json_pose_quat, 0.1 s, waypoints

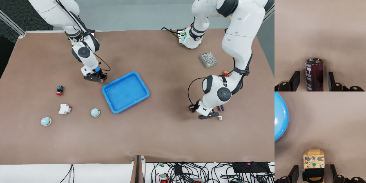R 371 -296 24, -1 -1 -100, -17 -99 1, 56. L 632 453 22, -1 0 -100, 20 -98 0, 50. Camera 824 30 938, -34 -2 -94, 0 100 -2
{"right": {"position": [0.371, -0.296, 0.024], "rotation": [0.003, 0.996, -0.084, -0.004], "gripper": 0.056}, "left": {"position": [0.632, 0.453, 0.022], "rotation": [0.002, 0.995, 0.101, -0.003], "gripper": 0.050}}

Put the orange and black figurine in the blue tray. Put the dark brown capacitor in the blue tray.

{"right": {"position": [0.371, -0.295, 0.024], "rotation": [0.000, 0.996, -0.088, -0.002], "gripper": 0.001}, "left": {"position": [0.633, 0.453, 0.022], "rotation": [0.002, 0.995, 0.102, -0.002], "gripper": 0.000}}
